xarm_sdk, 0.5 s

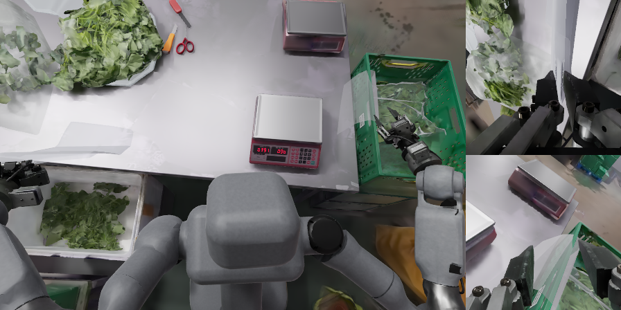R 389 -499 308, 92 8 -39, 31 -76 57, 44. L 240 636 336, 64 29 -71, -75 5 -66, 10. Camera -13 37 1075, 33 -2 -94, -4 -100 1
right.set_servo_cartesian([389.0, -499.2, 307.9, 124.5, -46.4, 68.5])
right.set_gripper_position(428)
left.set_servo_cartesian([240.5, 635.6, 336.1, -137.2, 14.7, -80.9])
left.set_gripper_position(92)

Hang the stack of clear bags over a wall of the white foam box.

right.set_servo_cartesian([389.0, -499.1, 307.8, 124.6, -46.5, 68.4])
right.set_gripper_position(434)
left.set_servo_cartesian([127.3, 695.1, 299.4, -154.7, 16.2, -81.2])
left.set_gripper_position(0)
